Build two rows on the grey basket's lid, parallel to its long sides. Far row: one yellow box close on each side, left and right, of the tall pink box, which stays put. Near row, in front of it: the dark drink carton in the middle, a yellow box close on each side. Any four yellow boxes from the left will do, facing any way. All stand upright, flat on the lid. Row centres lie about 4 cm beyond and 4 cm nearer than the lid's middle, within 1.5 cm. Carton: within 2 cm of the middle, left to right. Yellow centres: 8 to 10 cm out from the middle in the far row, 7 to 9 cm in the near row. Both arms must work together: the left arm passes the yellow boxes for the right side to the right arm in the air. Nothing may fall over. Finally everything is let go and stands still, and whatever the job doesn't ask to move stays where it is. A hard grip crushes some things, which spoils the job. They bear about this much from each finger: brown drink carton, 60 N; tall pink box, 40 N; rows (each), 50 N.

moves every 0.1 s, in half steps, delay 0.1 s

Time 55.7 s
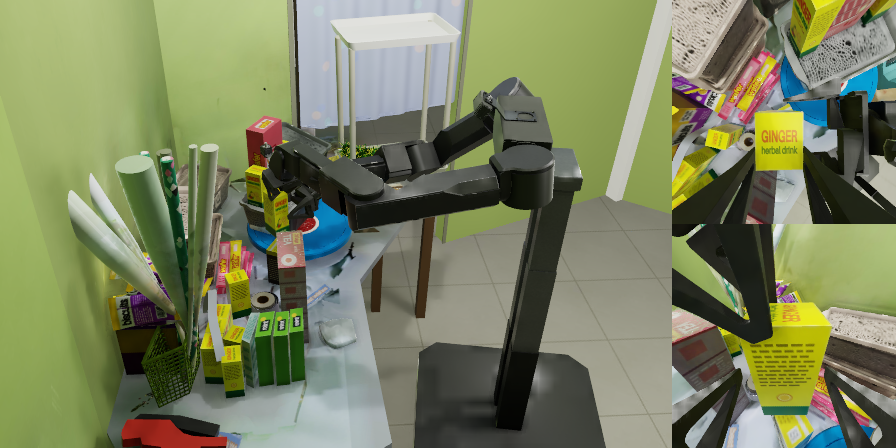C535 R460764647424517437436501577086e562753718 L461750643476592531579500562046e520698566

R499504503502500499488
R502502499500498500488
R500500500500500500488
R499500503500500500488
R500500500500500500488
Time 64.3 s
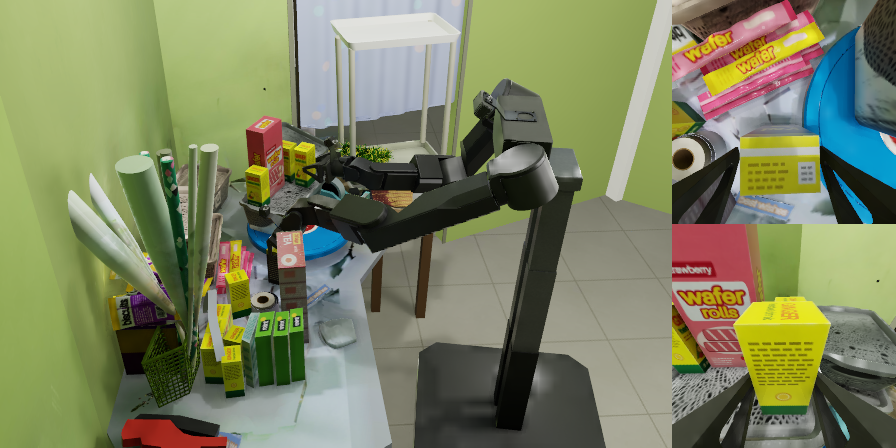C535 R477769721410516542542500591056e591770723 L458801649457589518538500592083e525730587

R503504501 L500504500
hold
L502502503
L502502503
hold
hold
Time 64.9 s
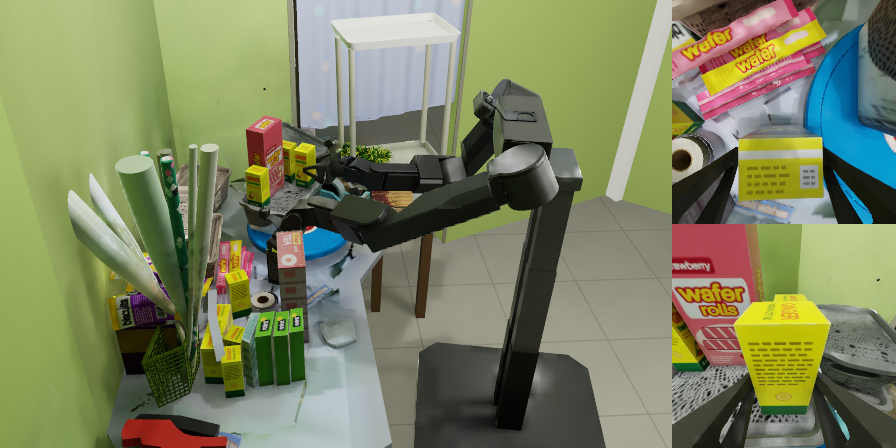C535 R477770721411517542542500591056e591770723 L457802649457589518538500592083e526730587

hold
hold
R500500500498500501534 L500500500500500500494
R500500500498500501533 L500500500498500501494
R500502500500500500523 L500500500498500501488
R501504497500498500505 L501500502500500500488
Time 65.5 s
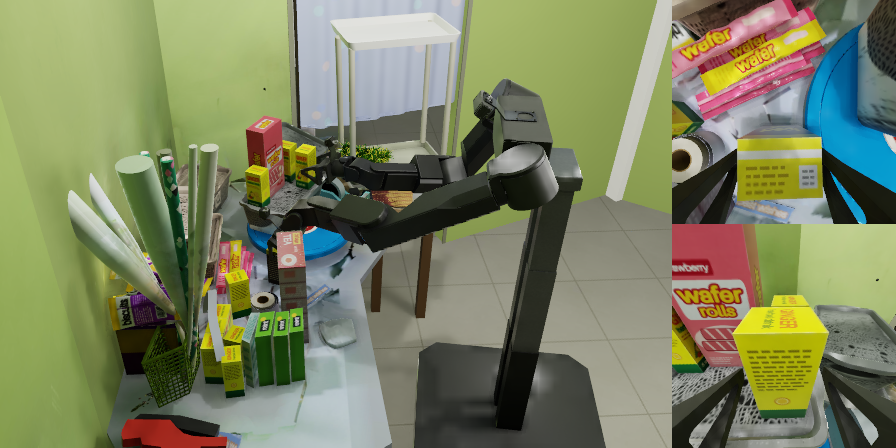C535 R477769722411516542542501591086e591770723 L458802649457589518538500592075e526730587

L500500500500500500488
L501500497500500500488
L501500497500500500488
L500500500500500500488
L499500498500500500494
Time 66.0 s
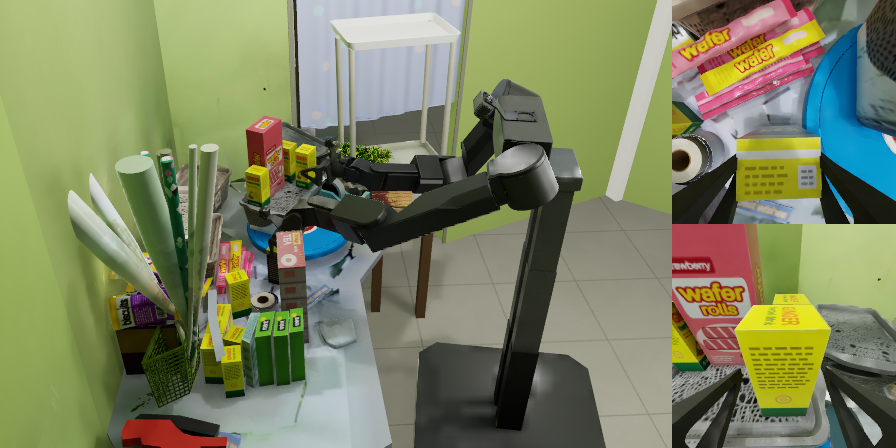C535 R477770721410516541542501591088e591770722 L458802649457589518538500592065e526730588

L501500497500500500494
R516498491 L502500499500500500494
R535498483 L499500498500500500504
R553488471 L501486497
R564476466 L499470496
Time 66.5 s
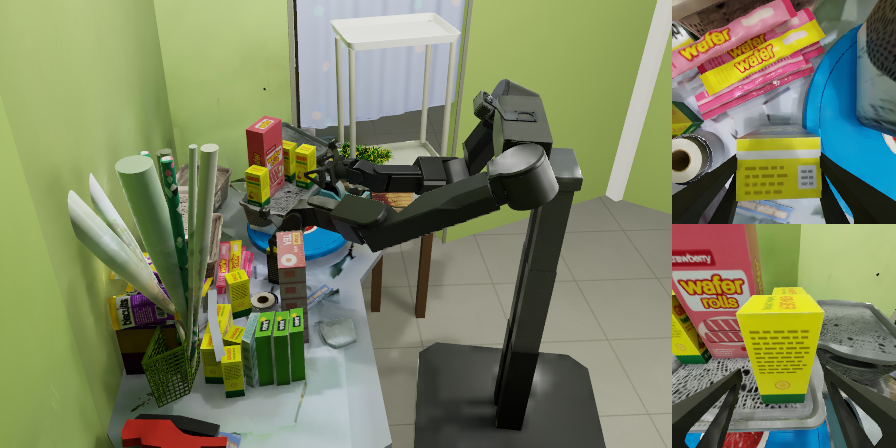C535 R481772720411518541542501591088e594772722 L458802649457589518538500592065e526730587

R547472470 L498466501
R529472453501486504500 L491448497
R520472438502478503500 L487426495
R517474447503480505500 L480422499500502507500
R498482448501476504500 L475406503501504509500
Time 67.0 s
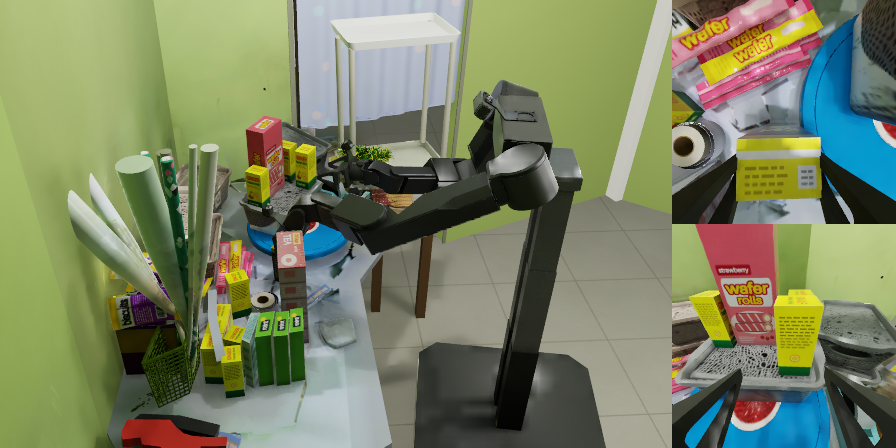C535 R490768710408518534535502594088e601773723 L461798648461590517538500593065e525729584

R480488443501470504500 L483400500502506506500
R482486459502478503500 L482416498503506508500
R478486457502478503500 L479412495503512508500
R468480447502470506500 L485406496501520504500
R475484464503480505500 L482418495502514506500
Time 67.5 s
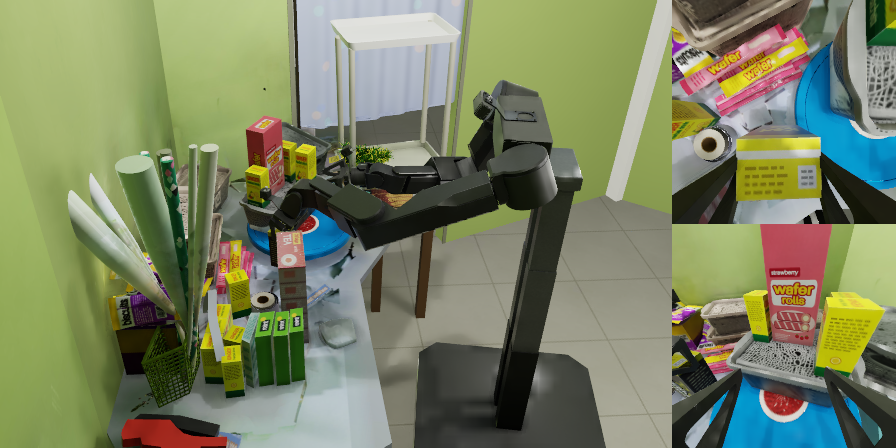C535 R487766695402515511511503599088e600772725 L461784648462590520545499589065e522722579

R474494469504480502500 L477418494502516511500e492466471
R469496451504470502500 L489424498502524506500e496470469
R474494469504482502500 L487436495503514505500
R473492472502482503500 L478428493505514507500
R469496451501472502500 L481416496505522507500
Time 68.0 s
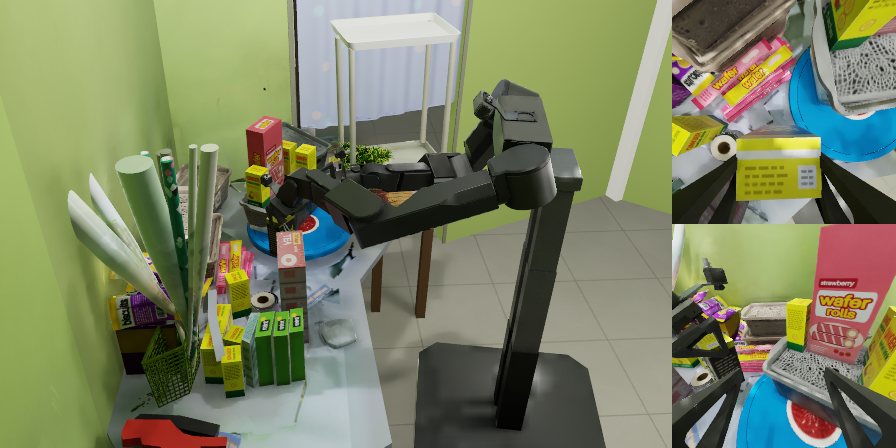C535 R482764683401512489489503599088e595769727 L461774648466590526559500580065e521716574

R472496470504482502500 L478424493505512507500
R471492472504482502500 L476422490505512507500
R469498448503470501500 L485422496503520505500
R472496466504480502500 L479432495502512506500
R469494473504484502500 L473424489505512507500
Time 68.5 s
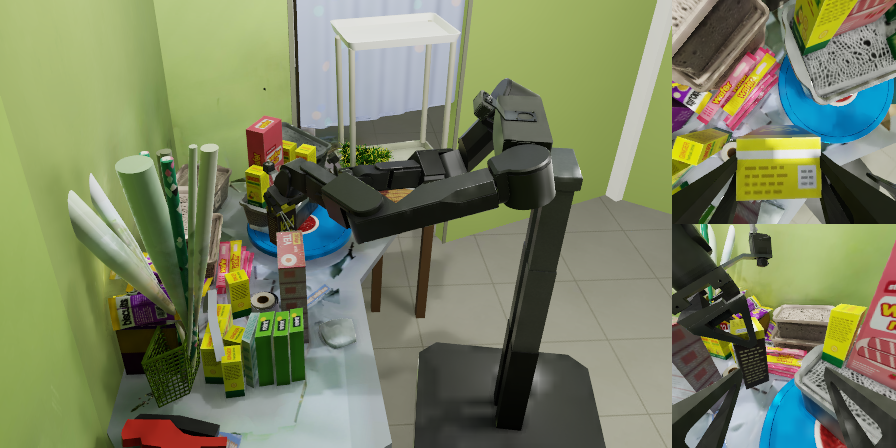C535 R477763670407510465466503594088e588765727 L461765649471590532573499568065e521710570

R469500451501472502500 L479424488503518505500
R471498464501480502500 L475432485503508505500
R465494466502482503500 L471446486505498507500
R467498445501472502500 L479462490503496505500
R467500459503482501500 L484468491
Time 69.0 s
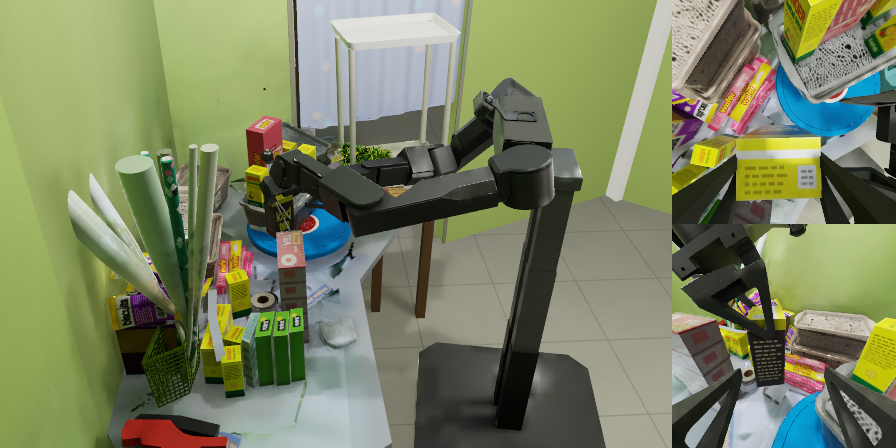C535 R472763660416508446446501584088e579761726 L460758648474590535580499560065e520706569

R460494470503494501500 L484468491
R460502470502494499500 L485468493
R458500464502494499500 L487470495
R469494476 L491480497
R474498487 L496492498
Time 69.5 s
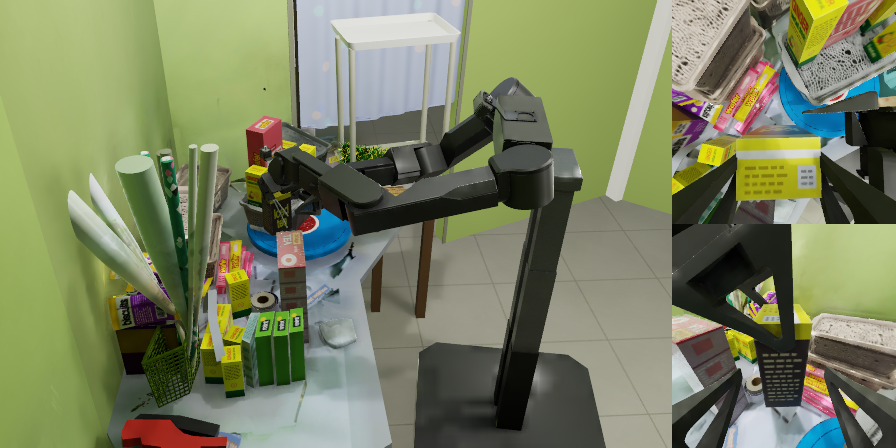C535 R465762651421508439439502579088e569757721 L458754648472589536579500561065e520704569

R475502488
R475498481
R478494481
R481494486
R480498489
